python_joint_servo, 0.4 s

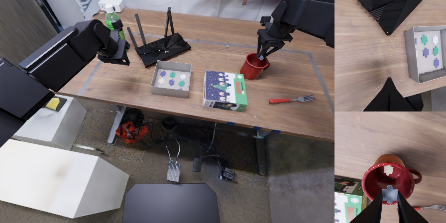R joints -77 30 98 -33 -96 0 72, 722 -364 107, 0 0 -100, 5 -100 0, 22. L joints 49 -32 -51 79 68 17 -69, 667 174 117, 30 -34 -89, -29 -92 26, 0. Torso joints 16. Base. Camera 219 24 516, 50 0 -87, -1 -100 0
right.servo_j([-1.344, 0.522, 1.714, -0.581, -1.677, -0.007, 1.262])
right.gripper.move(0.022)
left.servo_j([0.860, -0.557, -0.893, 1.380, 1.190, 0.299, -1.197])
left.gripper.move(0.000)
torso.move(0.016)
base.move(0.000, 0.000, 0.000)

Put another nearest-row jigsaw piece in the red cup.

right.servo_j([-1.340, 0.496, 1.715, -0.537, -1.683, 0.022, 1.252])
right.gripper.move(0.019)
